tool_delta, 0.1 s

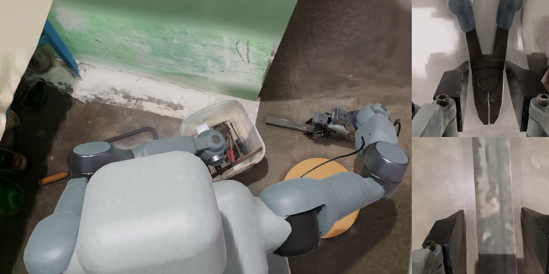R 394 1435 362, -48 87 12, 22 -1 98, 46. L 38 1432 233, 8 100 0, 92 -7 39, 28. Camera 1451, 0 97 22, 100 0 0

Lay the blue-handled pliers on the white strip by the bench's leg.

R500500500 L498500500500499500472
